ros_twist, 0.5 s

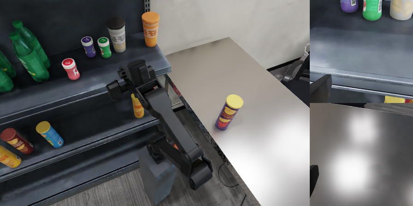R 354 -251 548, 74 0 -67, 0 -100 0, 86. L 20 502 557, 7 90 -43, 100 -8 0, 76. Camera -209 10 1139, 35 46 -82, 80 -60 0

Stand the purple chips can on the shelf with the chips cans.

right_twist: {linear: {x: 0.000, y: 0.000, z: 0.000}, angular: {x: 0.00, y: 0.00, z: 0.00}}
right_gripper: {position: 0.086}
left_twist: {linear: {x: 0.220, y: -0.172, z: -0.057}, angular: {x: -0.10, y: 0.05, z: -1.20}}
left_gripper: {position: 0.086}
